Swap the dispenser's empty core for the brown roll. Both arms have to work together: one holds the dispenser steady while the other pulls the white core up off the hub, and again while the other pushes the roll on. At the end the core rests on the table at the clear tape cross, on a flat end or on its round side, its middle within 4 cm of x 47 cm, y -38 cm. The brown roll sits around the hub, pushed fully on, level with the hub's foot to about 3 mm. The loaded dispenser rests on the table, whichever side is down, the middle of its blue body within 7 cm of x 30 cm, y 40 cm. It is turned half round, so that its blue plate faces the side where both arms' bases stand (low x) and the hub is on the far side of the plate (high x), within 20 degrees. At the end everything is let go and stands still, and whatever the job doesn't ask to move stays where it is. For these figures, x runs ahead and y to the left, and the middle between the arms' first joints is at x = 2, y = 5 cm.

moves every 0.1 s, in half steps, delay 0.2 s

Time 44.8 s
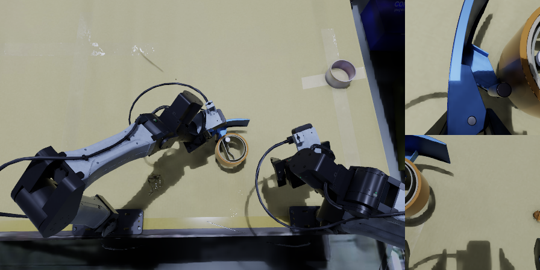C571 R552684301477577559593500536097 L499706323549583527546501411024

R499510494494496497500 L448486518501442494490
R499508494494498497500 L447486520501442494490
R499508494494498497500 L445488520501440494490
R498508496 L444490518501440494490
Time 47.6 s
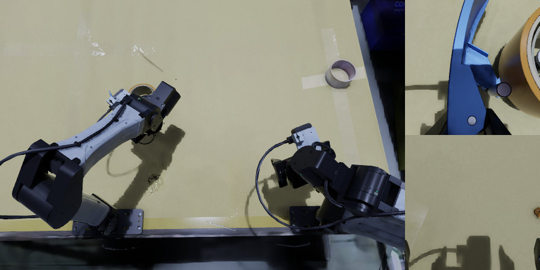C571 R552684300477579557593500538097 L444706331456584531562504578024

L443484510513444510490
L443486508513444512490
L443488506511444511490
L443492502511446511490
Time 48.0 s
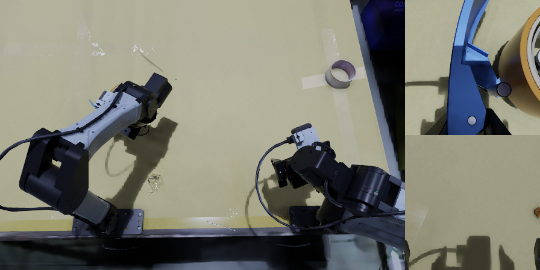C571 R552684300477579557593500538097 L435706331448584516536504593024

L443492502509446511490
L452494499507454511490
L460498501507460509490
L474502501505474509490
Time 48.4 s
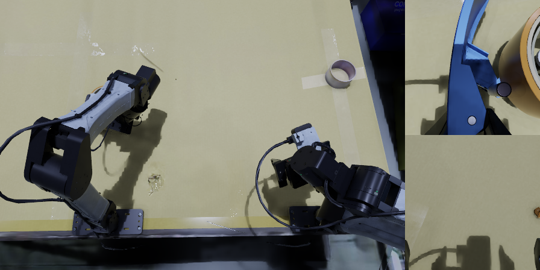C571 R552684300477579557593500538097 L427706330444583502508504600024

L482504500503484508490
L490508499501492508490
L490512499501496510490
L490518501499498510490
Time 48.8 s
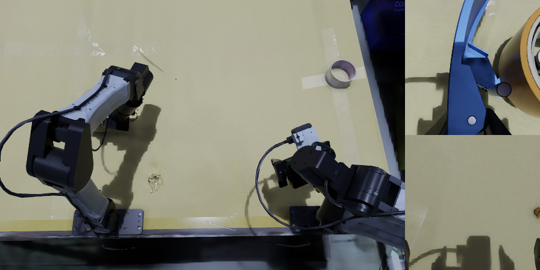C571 R552684300477579557593500538097 L424707330444583495494502600024

L489522495497500510490
L487524490495500511490
L484518484495500511490
L484518482493500511490
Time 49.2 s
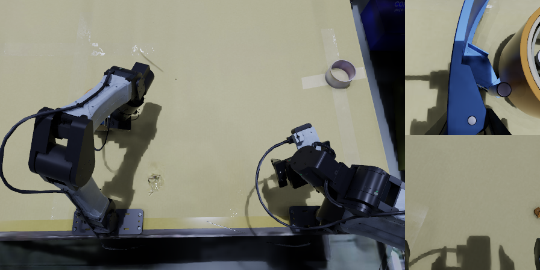C571 R552684300477579557593500538097 L425710332445583497493499600024

L484518484493500511490
L484520484493502511490
L484516482493500511490
L484514482493500511490
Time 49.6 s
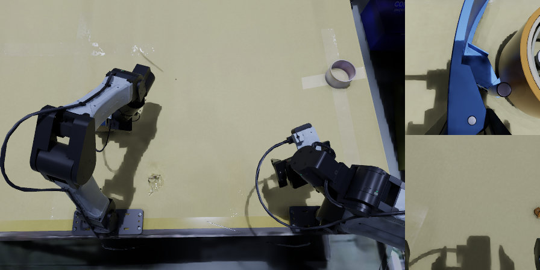C571 R552684300477579557593500538097 L425713333445583497493498600024

L484512484493502511490
L484510484493502511490
L484508482493500511490
L484506482492500513490
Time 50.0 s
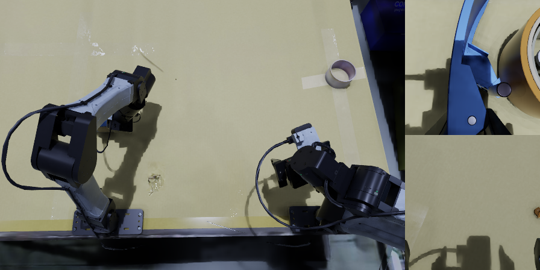C571 R552684300477579557593500538097 L425714332445584497492498600024

L484506482492502513490
L484506484493502511490
L485504486493502509490
L491502491495502507527
L493500493497500506527
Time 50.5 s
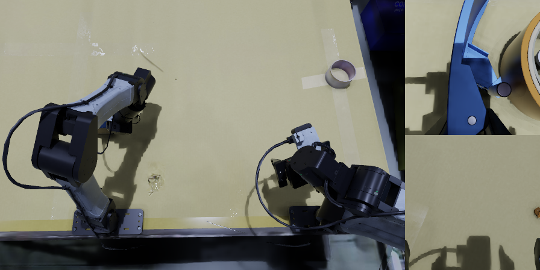C571 R552684300477579557593500538097 L424715331443582496493500600024

L496500496498500504521
L502504496
L504506496
L504506496
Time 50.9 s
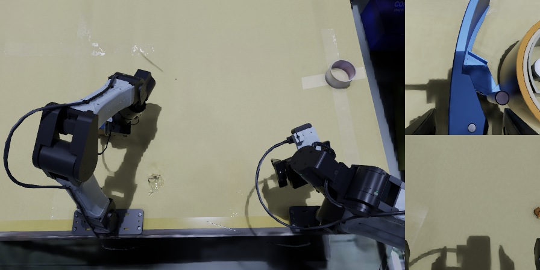C571 R552684300477579557593500538097 L422714331439579496493500600049

L504504496
L504504496
L504504496
L504504496
L504502498
hold
